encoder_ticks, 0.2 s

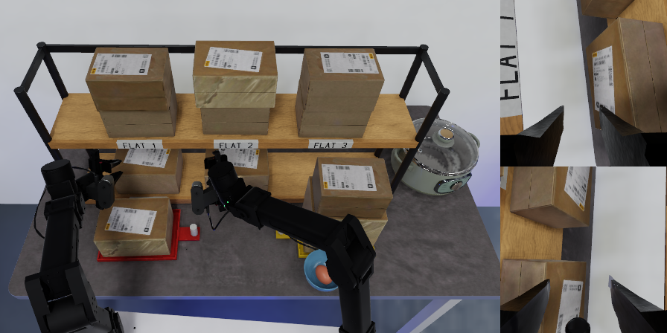R joints 51 107 85 -4 21 -72, 409 83 207, 79 42 -45, 47 6 88, 59. L joints 23 73 54 -7 44 107, 398 329 227, 83 -41 -38, -37 9 -92, 34. Camera -246 -16 1084, 61 -1 -79, 2 -100 2
2631,3269,3018,2006,2290,1229,59,2306,2881,2660,1968,2550,3263,34

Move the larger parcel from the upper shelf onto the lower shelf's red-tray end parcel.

2623,3200,2978,1993,2280,1203,54,2246,2826,2669,1934,2497,3226,40
